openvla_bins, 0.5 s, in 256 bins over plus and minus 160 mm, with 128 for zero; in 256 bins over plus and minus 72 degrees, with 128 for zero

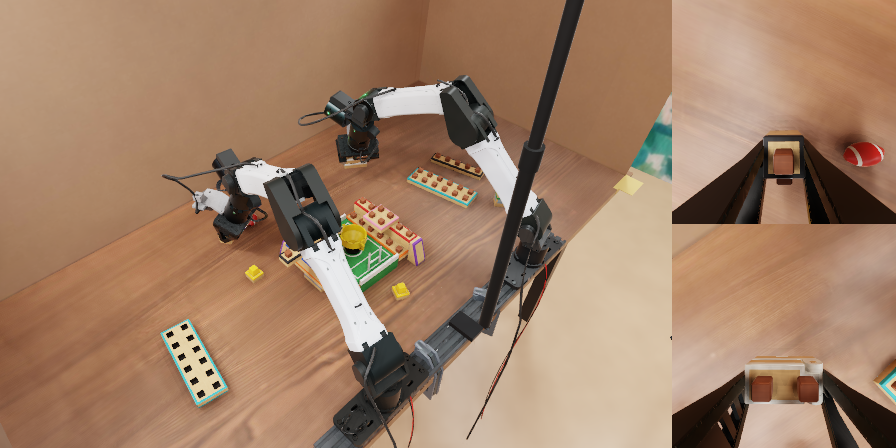R 54 -181 1376, -6 36 93, 99 -12 11, 63. L -270 25 1210, -39 56 73, 33 -66 68, 31. Camera 912, 0 -71 -70

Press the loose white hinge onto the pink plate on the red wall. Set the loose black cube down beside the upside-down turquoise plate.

140 164 36 128 111 111 134 131 175 86 125 91 82 49
